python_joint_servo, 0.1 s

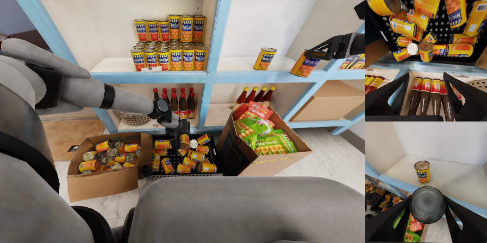R joints -67 89 -48 -86 80 25 -44, 548 -435 108, 78 43 -45, 45 -89 -8, 64. L joints -78 38 -99 -98 -49 -13 -33, 456 65 -258, 30 -17 -94, 5 99 -17, 75. Torso joints 21. Base. Camera 63 61 234, 70 -1 -72, -1 -100 1
right.servo_j([-1.168, 1.561, -0.831, -1.507, 1.393, 0.436, -0.765])
right.gripper.move(0.064)
left.servo_j([-1.356, 0.668, -1.729, -1.711, -0.862, -0.235, -0.578])
left.gripper.move(0.075)
torso.move(0.021)
base.move(0.000, 0.000, 0.000)

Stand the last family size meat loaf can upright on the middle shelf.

right.servo_j([-1.145, 1.471, -0.742, -1.378, 1.269, 0.432, -0.831])
right.gripper.move(0.023)
left.servo_j([-1.303, 0.660, -1.688, -1.624, -0.825, -0.310, -0.518])
base.move(0.000, 0.000, -0.001)
